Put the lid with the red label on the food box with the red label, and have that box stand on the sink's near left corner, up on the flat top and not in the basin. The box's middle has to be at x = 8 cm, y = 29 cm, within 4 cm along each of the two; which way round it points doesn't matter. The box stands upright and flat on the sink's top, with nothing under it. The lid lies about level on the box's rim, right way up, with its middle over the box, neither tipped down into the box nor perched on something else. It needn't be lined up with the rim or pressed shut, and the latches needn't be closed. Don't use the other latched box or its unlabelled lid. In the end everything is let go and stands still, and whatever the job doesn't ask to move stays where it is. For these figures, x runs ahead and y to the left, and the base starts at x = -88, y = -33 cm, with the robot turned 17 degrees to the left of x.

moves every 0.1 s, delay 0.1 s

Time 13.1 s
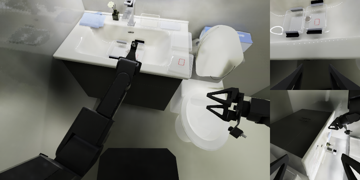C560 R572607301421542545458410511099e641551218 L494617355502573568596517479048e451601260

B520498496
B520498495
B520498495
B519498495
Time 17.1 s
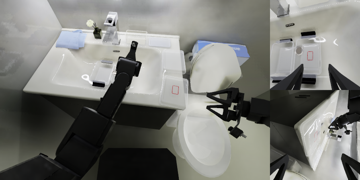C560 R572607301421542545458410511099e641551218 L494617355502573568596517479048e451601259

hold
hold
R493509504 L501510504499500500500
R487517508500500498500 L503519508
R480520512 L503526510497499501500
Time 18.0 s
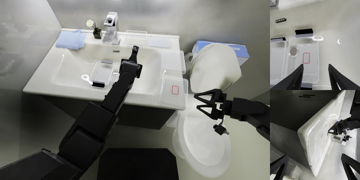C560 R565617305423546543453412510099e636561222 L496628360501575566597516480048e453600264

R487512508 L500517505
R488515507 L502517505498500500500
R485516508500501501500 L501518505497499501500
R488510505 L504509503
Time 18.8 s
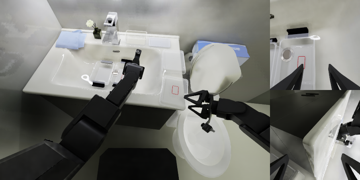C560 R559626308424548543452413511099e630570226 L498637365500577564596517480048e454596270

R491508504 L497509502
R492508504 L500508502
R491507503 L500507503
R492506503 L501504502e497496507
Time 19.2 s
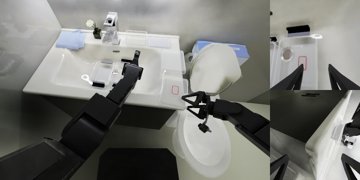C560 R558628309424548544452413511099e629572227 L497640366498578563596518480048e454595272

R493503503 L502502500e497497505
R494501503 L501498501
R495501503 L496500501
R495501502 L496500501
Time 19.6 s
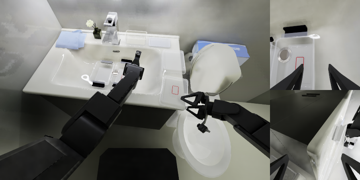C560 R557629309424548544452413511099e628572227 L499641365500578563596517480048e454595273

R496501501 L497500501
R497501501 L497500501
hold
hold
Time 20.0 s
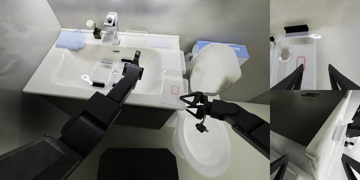C560 R556629309423547544453412511099e628573227 L498641365499578563596517480048e454595273

hold
hold
R500509499
R500518499
R505516497
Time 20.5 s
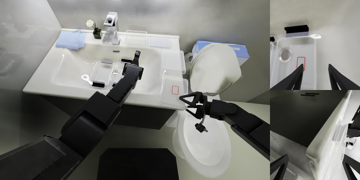C560 R556630310423545544454412509099e627574227 L498641366499578563596517480048e454595273

R512512495497501499500
R518511492496501498500
R521511491496502498500
R524511490496502498500
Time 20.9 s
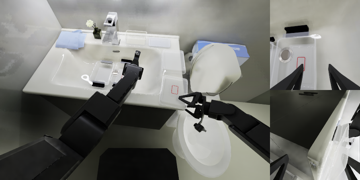C560 R555630310421543545456411508100e626575228 L498641366499578563596517480048e454595273

R527511488496502497500
R523508490496502496500
R518505491496502497500
R510497494498501504500
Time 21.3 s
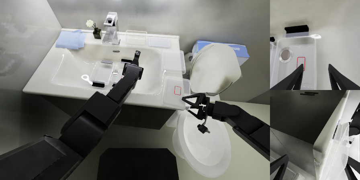C560 R559630309422543545455411508100e628574226 L498641366499578563596517480048e454595273

R503491497500500512500
R504496499500501508500
R506502501
R502502498
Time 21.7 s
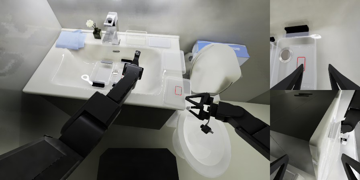C560 R560628308418536545463407508100e628573226 L498641366499578563596517480048e454595273

R501501498
R501501498
R501501498
R501501497
R501501498
hold
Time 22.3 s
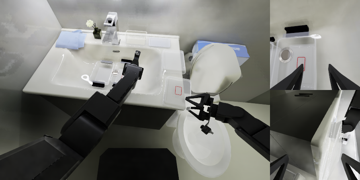C560 R561629308418536545464407509100e628573225 L498641366499578563596517480048e454595273

hold
hold
hold
R501494500501500502483 L499507501499500500495
R503490500501500503483 L497513502499499499495
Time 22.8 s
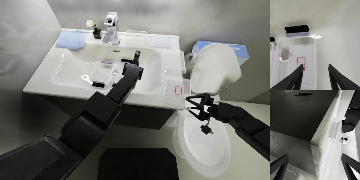C560 R561628308418535545465407509095e628573225 L498641366499578563596517480047e454594273

R503493500501500501492 L498513500
R502492500502499503484 L500513498497500499491
R502491500502499505484 L501510499499500499491
R503493501501500504492 L500510500
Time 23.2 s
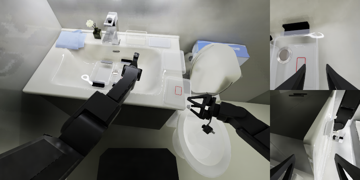C560 R561624308416528546471404506064e628573224 L496646367499578563596518480034e454594274

R503499500 L502507499e498497505
R500499499501500503484 L503506498498500499492e498496506
R499498500502500506483 L503504501500502501491
R499499500501500507491 L498508500500500500495
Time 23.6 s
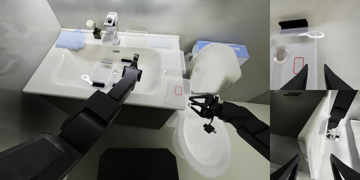C560 R561623308414524546476403505052e628574224 L496647367500578562597516480028e454593275

R499500500501500507500 L498512497
R500500501501500504500 L499508497
R501502501 L501505497
L502502498
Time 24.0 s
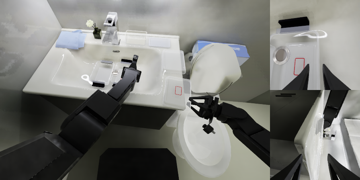C560 R560622308413516546484401504047e625576224 L495649367499578563597517481026e454593276

L502503497
L502502498
L502502498
L502502498
L502502498
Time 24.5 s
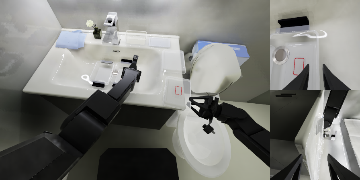C560 R560622308413516546484401504047e625576224 L495650367499578562597517481026e454593276

L502501498
L502501498
L501501499
hold
R501500500500500499460 L501501499500500500474
R501500500500500499460 L500501499500500500474
R500500500500500500468 L500500500500500500488
R499500500500500500475
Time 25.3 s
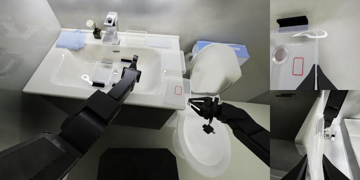C560 R560622308413516546484401504026e625576224 L495650367499578562597516481002e454593276

R500500500500500500475
R500500500500500500475
R498489501 L501480498
R497478500 L501461497
R493473501 L501450498504503500498
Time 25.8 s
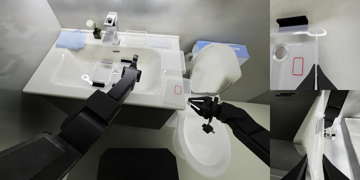C560 R560621309413517547484401505026e626576224 L496647366499580559597515481002e453593275

R492474501 L497453495504504500498
R490480501 L496464492503504500498
R489480502 L493468488503506500498
R489480505 L489468484503508501498
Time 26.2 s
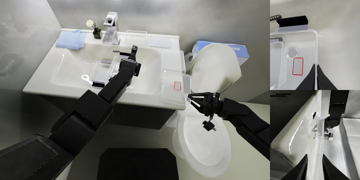C560 R557614310413517547484402506026e628573224 L494630363502580560596515476002e444594273

R489479505 L487471484503508500498
R487477506 L487471483503508500498
R488479506 L489471482502508499498
R488479505 L489472483502507499498
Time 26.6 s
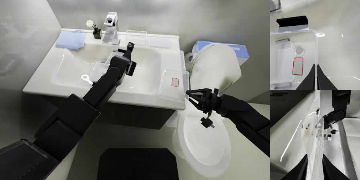C560 R553609311414517547484402506026e628573225 L489621357507579561593517467002e435594270

R493484504 L492481490502504500498
R493487502 L495485491502504500498
R494489503 L495487490501504499498
R493488502 L492486491501503500498
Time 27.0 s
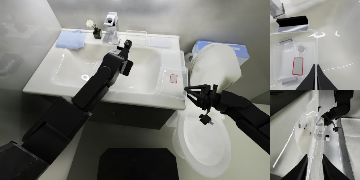C560 R551605313414517547484401505026e628573226 L487615353512578561590517460002e429593268

R494489502 L492488492501502500498
R495491501 L495489494
R495491501 L495491494501502500498
R495491501 L495493494
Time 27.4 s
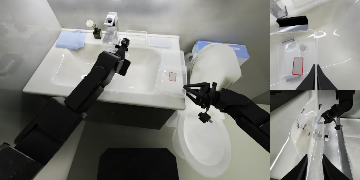C560 R549603314414517547484401505026e628573227 L485611351514578561589517457002e425592267

R495492501 L494493494501502500498
R495492501 L495493494
R496493500 L495494495
R497493499 L498496497
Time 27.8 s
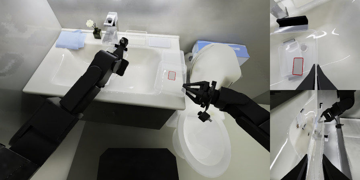C560 R548602314414517547484401505026e628573228 L483609349515578561588518456002e423591266

R498495500 L499498497e494497500
R498496500 L498499498e494497500
R498496500 L498498498
R498496500 L501497499
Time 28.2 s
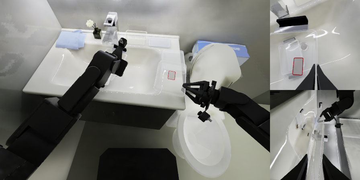C560 R548601314413516547484401504026e628573228 L482609349515578560588517456002e421591266

R499496500 L501496500
R500498500 L500498500
hold
hold
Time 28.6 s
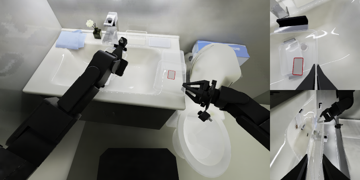C560 R547601314413516547484401504026e628572229 L483608349515578561588517456002e421591266

hold
B502501506
B502503511
B503505516
B503506518
B503507520
B503507520
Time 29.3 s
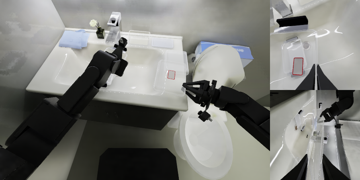C560 R548601314413516547484401504026e629572228 L483608348515578561588517456002e421591266

B503507520
B503507520
B503507520
B503508519
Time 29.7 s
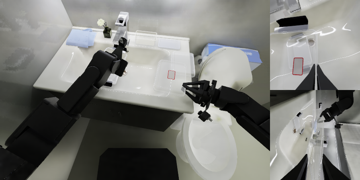C560 R548601314413516547484401504026e629572228 L483608348515578561588517456002e421591266

B503508520
B504508520
B504507520
B504507520
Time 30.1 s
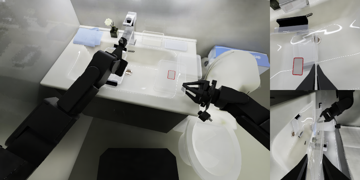C560 R548601314413516547484401504026e629572228 L483608348515578561588517456002e421591266

B503507519
B503507519
B503508519
B503508520
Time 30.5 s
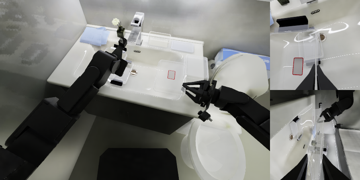C560 R548601314413516547484401504026e629572228 L483608348515578561588517456002e421591266

B503508520
B503507520
B503507520
B504507520
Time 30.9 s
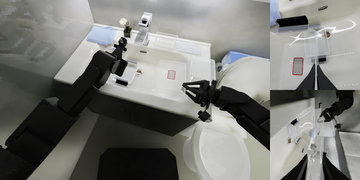C560 R548601314413516547484401504026e629572228 L483608348515578561588517456002e421591266

B504507519
B504507520
B503507520
B503507520
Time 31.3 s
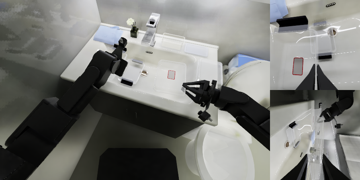C560 R548601314413516547484401504026e629572228 L483608348515578561588517456002e421591266

B503507520
B503508519
B504508519
B504508520
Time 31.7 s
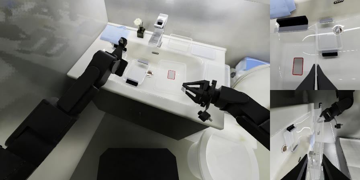C560 R548601314413516547484401504026e629572228 L483608348515578561588517456002e421591266

B503506514
B502503509
hold
hold
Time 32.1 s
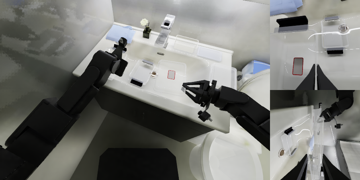C560 R548601314413516547484401504026e629572228 L483608348515578561588517456002e421591266

hold
hold
R498499502500499500490 L490501507
R495499503500497500490 L480501514
R494499505500496500490 L470502520500497501498
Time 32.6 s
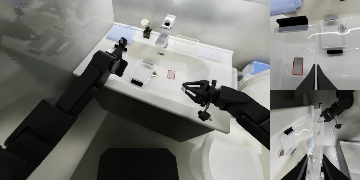C560 R547600315413516546483401503026e629572229 L482609349517578560587516454002e420590266

R495501506500497500490 L465500525500495502498
R495502506500497500490 L469500523500496501498
R494503505 L470501523500497501498
R494503506499498500490 L469502522499497501498
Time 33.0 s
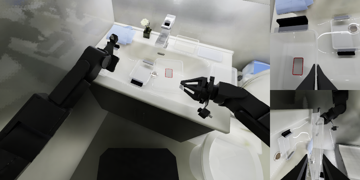C560 R545599316410516541483401501026e628572232 L472610356514578561588517457002e416587267

R494503505499497500490 L470501521500496501498
R496503505 L478500516500497500498
R496504504500498500490 L484504511
R495504503 L486507511500498500498
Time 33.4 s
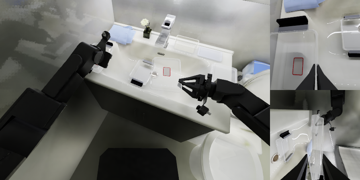C560 R543598317409516538483401501026e627573235 L464611361513578561589518459002e413584269

R495503505500499500490 L485507510
R497503503 L488504508
R498504503500499500490 L492502506
R497505503 L495503505
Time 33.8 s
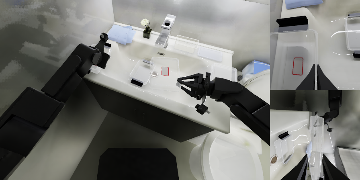C560 R542598318408516536483401500026e626574236 L461614363512579561590518460002e412584269

R497504504500499500490 L495505504
R497503503 L495507504
R497504503500499499490 L496508503
R497504502 L496507502
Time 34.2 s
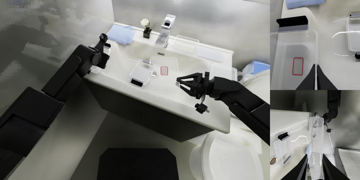C560 R542598319407515534484401500026e626574237 L460616364512578561590518460002e412584269

R498504502 L498505501
R499505501 L499503500
R499505501 L499503500
R499503501 L499503500
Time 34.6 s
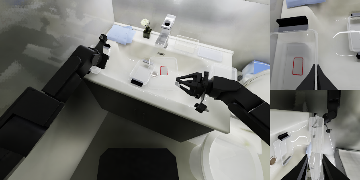C560 R541599319407516534483401500026e626574238 L460616365512578561590518460002e412584269

L499503500
L499503500
L498503500
L498502500
L499502500
L499502500
L499502500
L498502500
hold
